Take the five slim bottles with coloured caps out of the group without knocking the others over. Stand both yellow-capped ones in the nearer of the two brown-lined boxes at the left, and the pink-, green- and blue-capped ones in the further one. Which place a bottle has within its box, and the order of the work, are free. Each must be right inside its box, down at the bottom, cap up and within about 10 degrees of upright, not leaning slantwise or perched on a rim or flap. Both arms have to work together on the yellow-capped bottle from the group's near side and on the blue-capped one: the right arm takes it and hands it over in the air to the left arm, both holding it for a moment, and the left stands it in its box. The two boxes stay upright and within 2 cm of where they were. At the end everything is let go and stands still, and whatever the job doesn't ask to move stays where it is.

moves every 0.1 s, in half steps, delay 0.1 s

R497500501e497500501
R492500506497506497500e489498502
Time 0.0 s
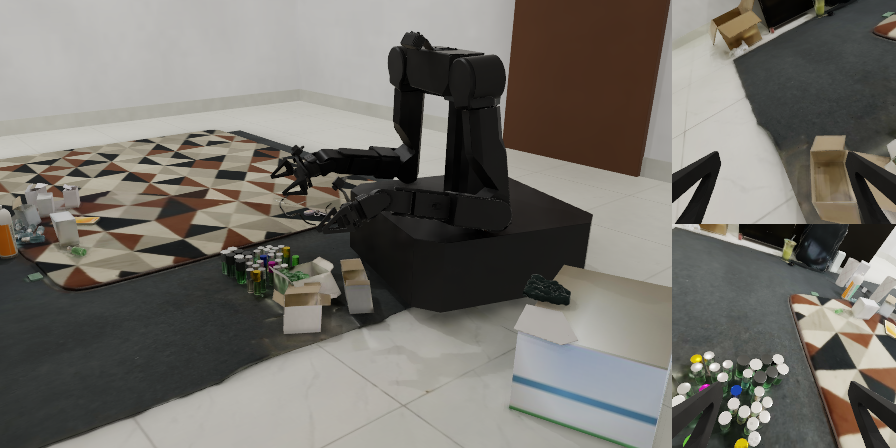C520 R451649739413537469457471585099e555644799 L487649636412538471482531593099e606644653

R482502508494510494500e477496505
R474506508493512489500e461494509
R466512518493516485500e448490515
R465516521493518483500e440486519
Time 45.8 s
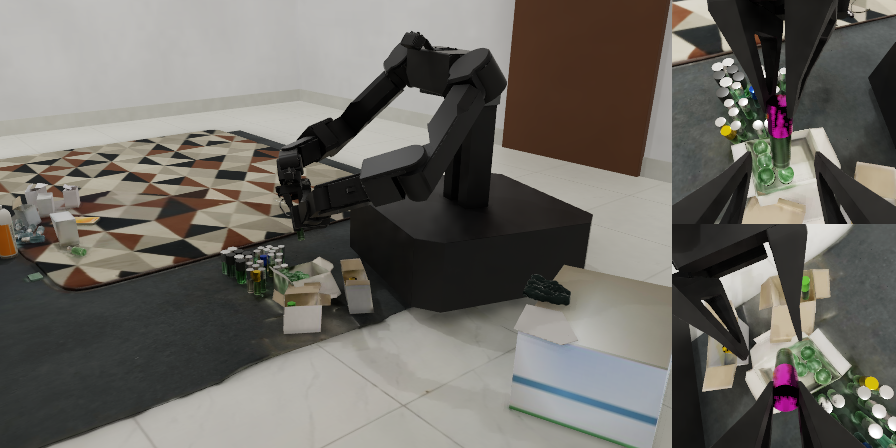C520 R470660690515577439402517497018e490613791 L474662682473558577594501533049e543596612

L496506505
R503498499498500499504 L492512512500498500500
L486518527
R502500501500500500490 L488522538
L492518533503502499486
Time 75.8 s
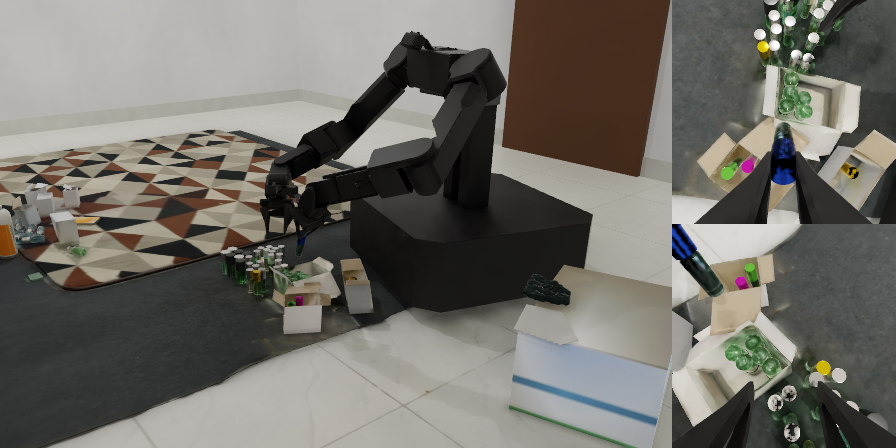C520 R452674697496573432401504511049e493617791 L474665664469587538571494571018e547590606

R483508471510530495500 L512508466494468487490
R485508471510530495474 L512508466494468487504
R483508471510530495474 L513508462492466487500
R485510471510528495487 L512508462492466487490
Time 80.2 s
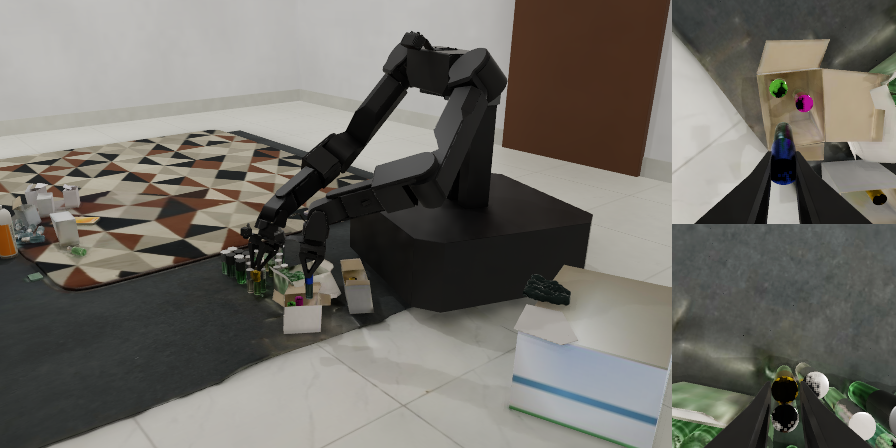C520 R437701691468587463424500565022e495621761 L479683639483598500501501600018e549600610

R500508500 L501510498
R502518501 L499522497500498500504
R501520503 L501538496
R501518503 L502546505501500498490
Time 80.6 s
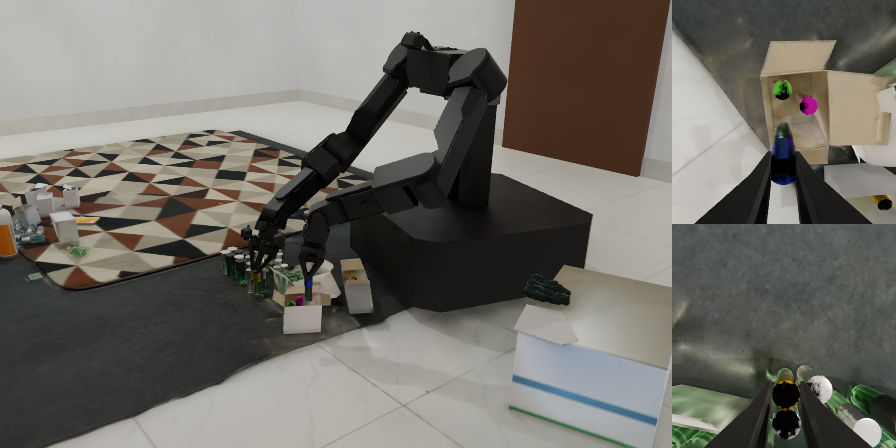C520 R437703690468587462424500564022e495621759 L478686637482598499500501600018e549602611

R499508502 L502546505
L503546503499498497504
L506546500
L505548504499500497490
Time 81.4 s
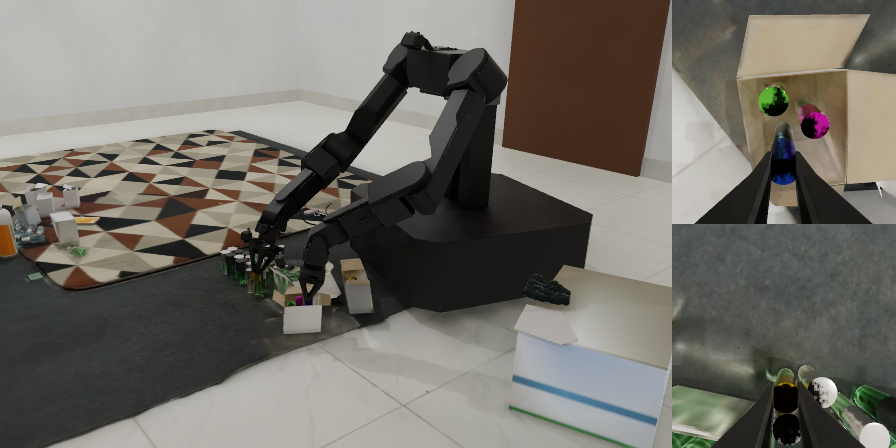C520 R437704690468587462424500565018e495620758 L478701639482598499500501600018e546608618

R507506505499502497494 L501520504
R513512507499504497504 L501516503498500499504
R511498504499502497490 L502512505
R513488500 L504508508500502500490
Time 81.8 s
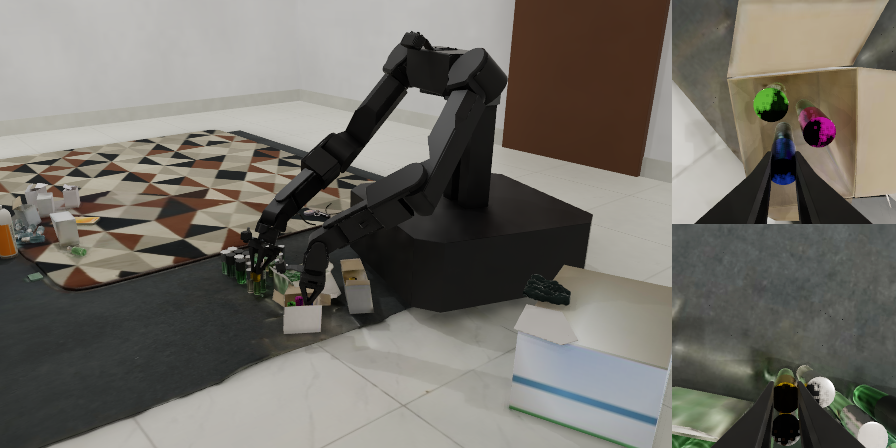C520 R437704690468587463424500565018e495620758 L479705639482598500500500600018e545610620

R506474502496500499504 L502504505500502500514
R491466514 L501502504500502500511
R488462517 L494492494500500500507
R493462514 L487480483497498501500
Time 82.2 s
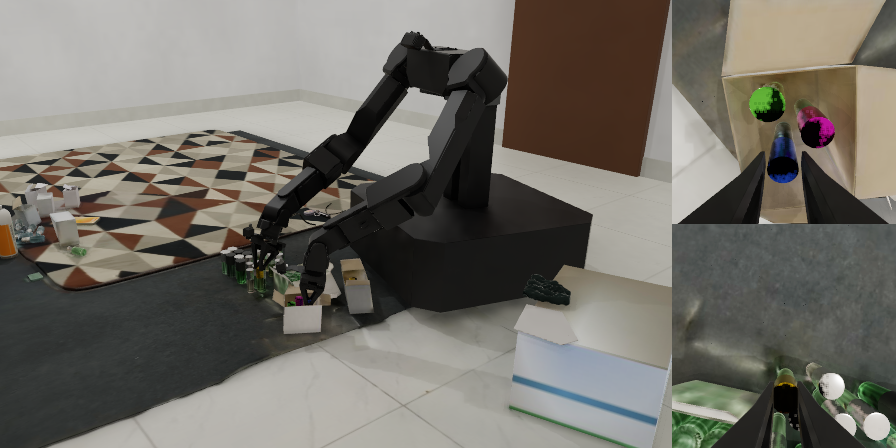C520 R439699689470588463423501564018e496622761 L479705640482598500500500600028e545610620

R499460510 L486468485
R495460513 L485458499
R493460513 L483444505502504507500
R493458513 L482438508502504507500
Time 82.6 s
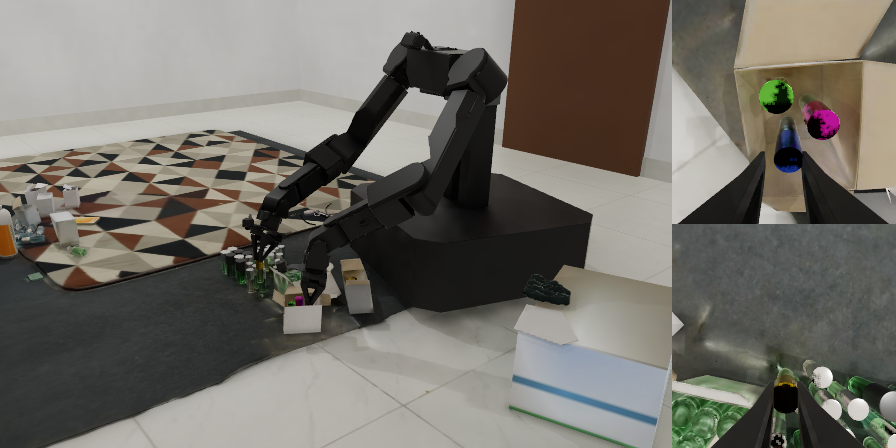C520 R439692689470588463423501564018e497623766 L480702639484599498499501600028e546609619

R496448511 L483420507502504505500
R496438511 L482402508502504507500
R505420510488492504500 L480386514506510513500
R516406508483484505500 L482380527509520516500
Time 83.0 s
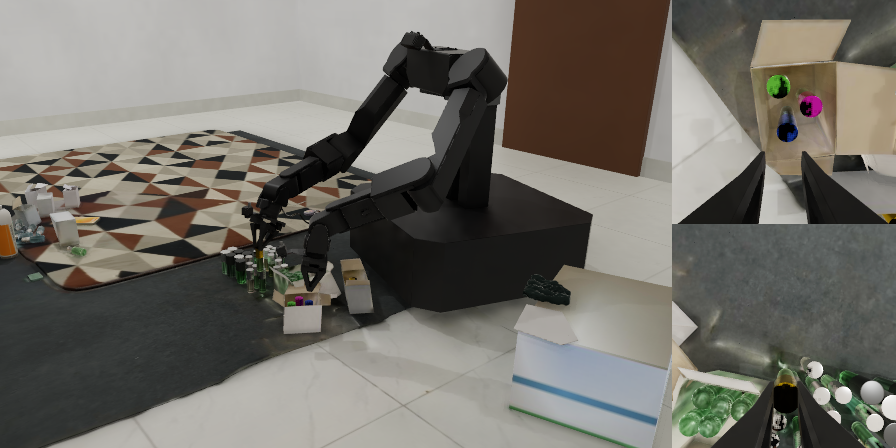C520 R440682688470587462423502563018e496623771 L480690639483599499500501600028e549604613

R526422516481476506500 L487404536512528519500
R534440512475472506500 L489428543515534522500
R538462518478472503500 L497454537514532520500
R537474522480472503500 L497462531514532520500
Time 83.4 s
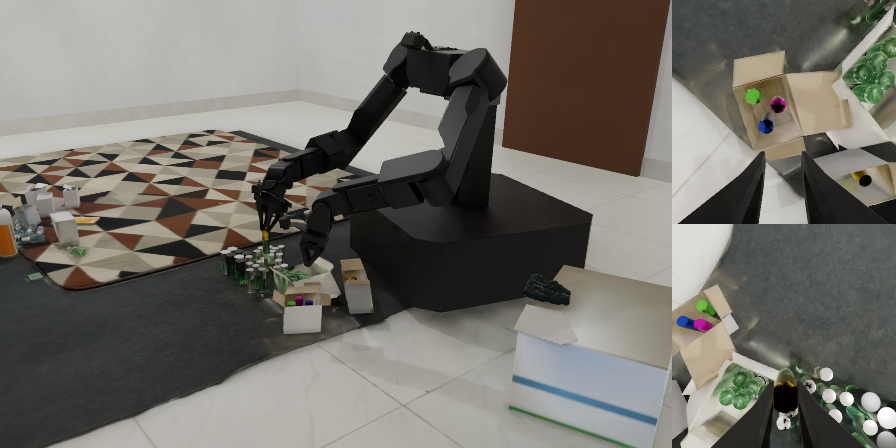C520 R447668687478580444412508546018e497623781 L479676646474596512520494598028e554598606

R536478519480474503500 L494462528514532520522
R540482519480472501500 L494460523512530521522
R545486518478472501500 L490458522511530523511
R543486522480472501500 L489458524513530522500
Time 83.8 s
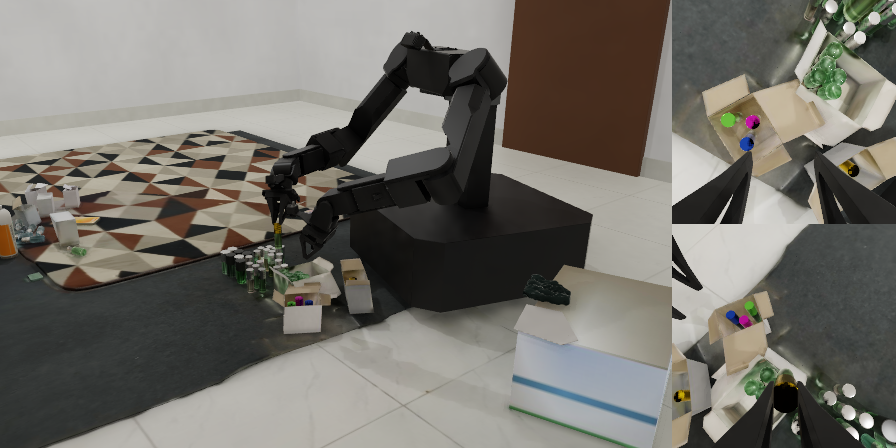C520 R456662687493567426403513521018e498621790 L480670654465588531547487587049e557595603

R548488521483472500500 L490460522512530521500
R546488519481472500500 L490462516510530520500
R539490516483476500500 L490466511510528520500
R529496519489480500500 L487470506510526520500
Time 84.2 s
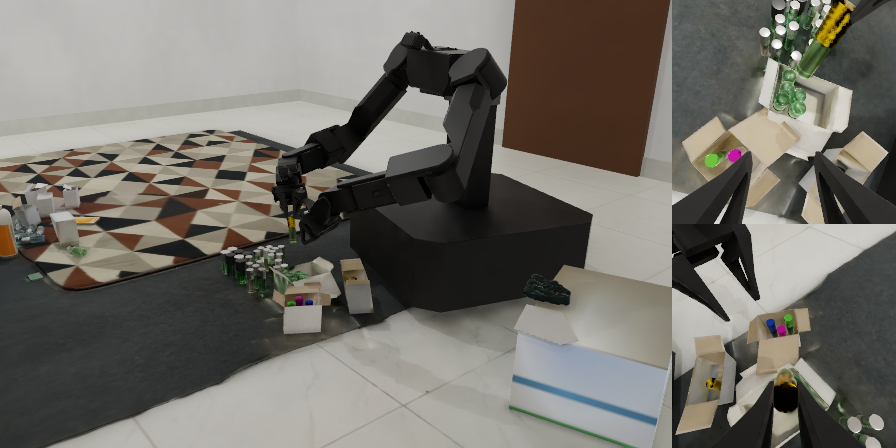C520 R466658687508556417401513499018e497620793 L479664661463579548567487573049e557593602

R516500521494488500500 L491472507510528519500
R503504522497494501500 L488472509508528518500
R495504520 L486472514508526518500
R490506517 L484470522510528519500
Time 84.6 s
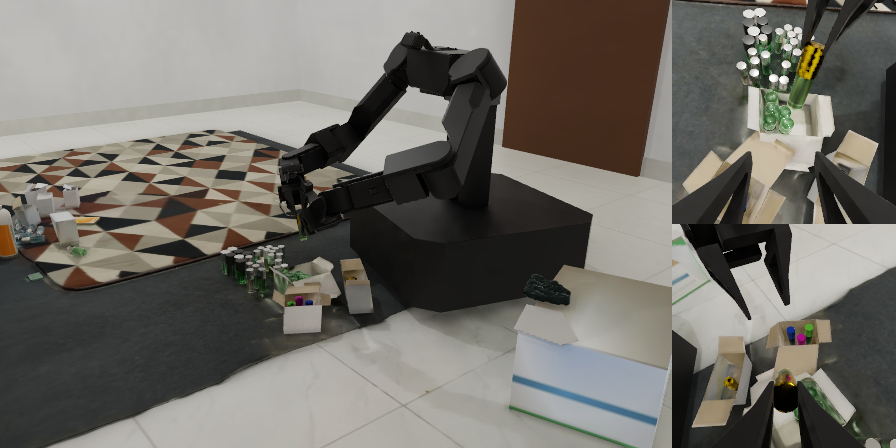C520 R472657688517550415402513488018e497620794 L480659664465569563583491555049e555591602

R488504517 L483474541512530519500
R488504517 L478480545512528521500
R489502513 L476496543508518513500
R495500507 L476508532502504505500
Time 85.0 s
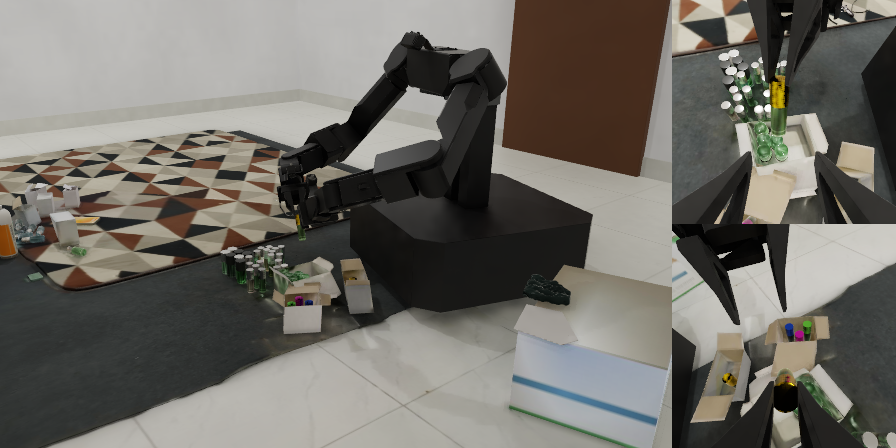C520 R470657689517551416402513488018e497619795 L479656673472559576593499536049e550592605

L481512525
L488512521500502500500
L491512518
L493510514
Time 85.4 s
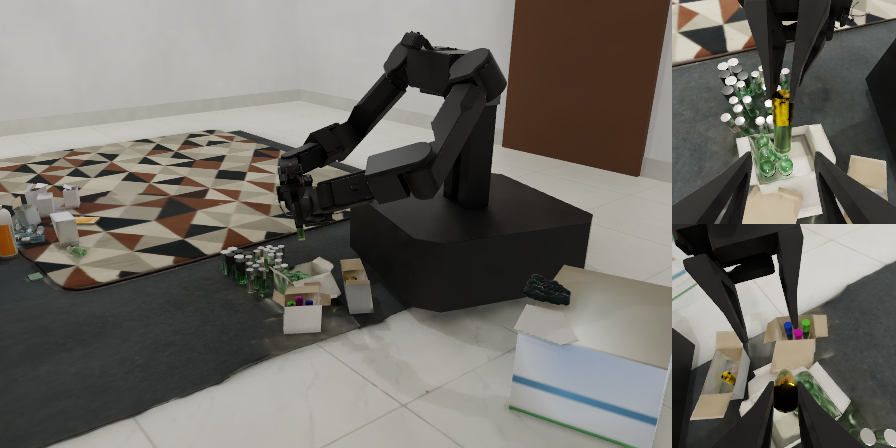C520 R470657690516551416401513489018e497619796 L475658679472558577594500534049e546594609

L496508511
L498510512
L497512514
L499514515
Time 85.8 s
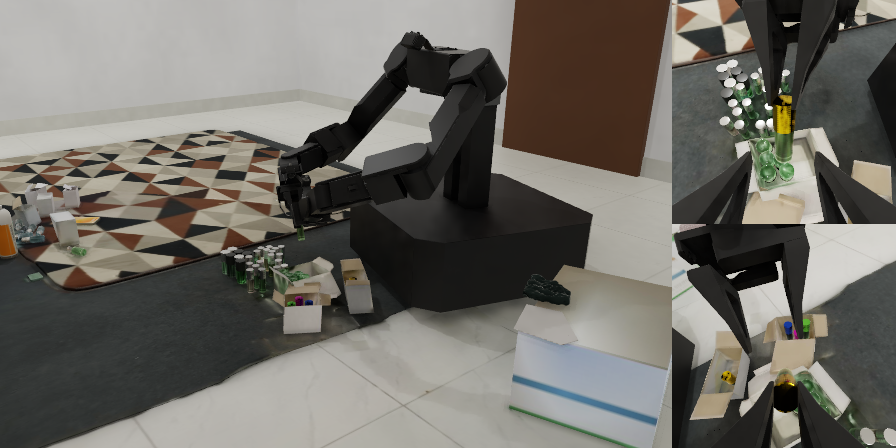C520 R470658690516551416401513489018e497619796 L474659680472558577594501534049e544594610

L500512513
L502508507
L501506503
L502506501
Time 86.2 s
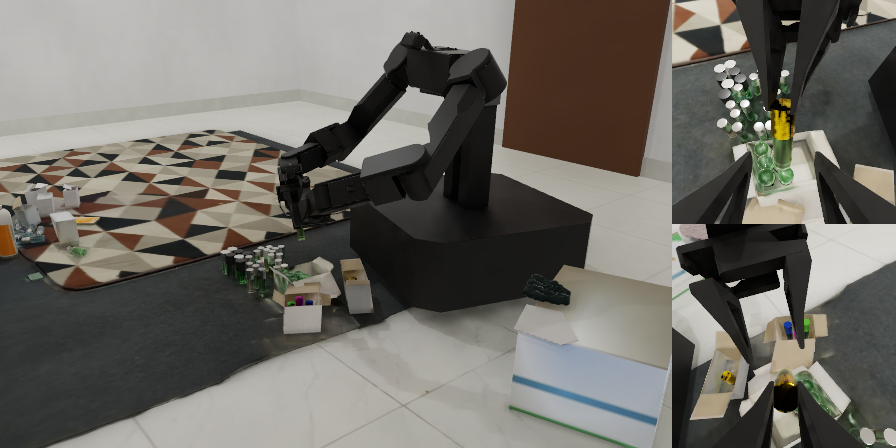C520 R470658690516551416401513489018e497619796 L474660682472558577594500534049e543595611

L501504503
L501504503
L503504503
L501504503
hold
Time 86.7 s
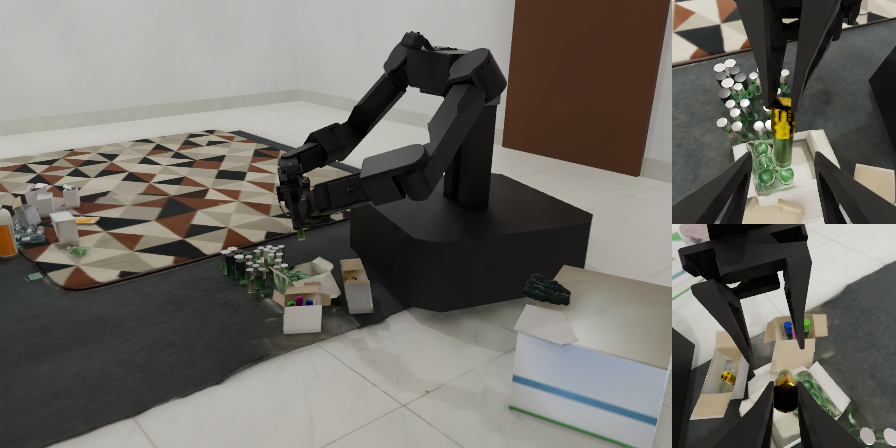C520 R470658690516551416401513489018e497619796 L474661682472558577594500534049e543595612

hold
hold
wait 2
L495506507
R500502500 L491512514
